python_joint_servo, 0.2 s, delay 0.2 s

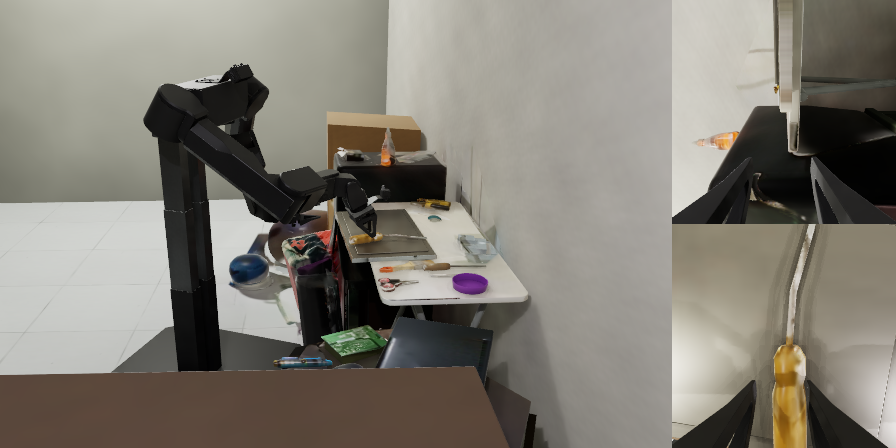R joints -56 -3 90 -77 -62 -44 57, 440 153 168, 33 25 -91, 60 -80 -1, 38. L joints -36 -41 -29 85 -72 56 -52, 169 388 128, 94 35 0, 0 0 -100, 43. Camera 1000 -1660 884, -33 88 -34, 94 35 0
right.servo_j([-0.972, -0.047, 1.568, -1.338, -1.090, -0.774, 0.994])
right.gripper.move(0.038)
left.servo_j([-0.633, -0.718, -0.504, 1.484, -1.249, 0.971, -0.914])
left.gripper.move(0.043)

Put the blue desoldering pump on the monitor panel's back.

right.servo_j([-1.026, 0.094, 1.570, -1.601, -1.068, -0.888, 1.077])
right.gripper.move(0.039)
left.gripper.move(0.045)
